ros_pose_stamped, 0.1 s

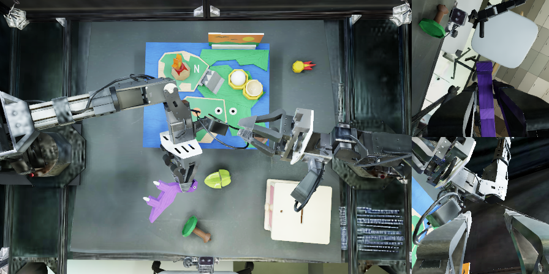R 50 -74 338, 14 98 -12, 38 6 92, 37. L -67 50 229, -89 -13 -44, -34 -44 83, 15. Camera 6 -14 861, 5 2 -100, 0 -100 -2
right_pose: {position: {x: 0.0498, y: -0.0738, z: 0.3380}, orientation: {x: -0.190, y: -0.723, z: -0.660, w: 0.077}}
right_gripper: {position: 0.0366}
left_pose: {position: {x: -0.0666, y: 0.0501, z: 0.2287}, orientation: {x: 0.739, y: -0.417, z: -0.419, w: 0.324}}
left_gripper: {position: 0.0151}

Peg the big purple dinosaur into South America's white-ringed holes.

right_pose: {position: {x: 0.0394, y: -0.0788, z: 0.3285}, orientation: {x: -0.150, y: -0.718, z: -0.678, w: 0.043}}
right_gripper: {position: 0.0369}
left_pose: {position: {x: -0.0370, y: 0.0334, z: 0.2435}, orientation: {x: 0.722, y: -0.390, z: -0.419, w: 0.389}}
left_gripper: {position: 0.0000}
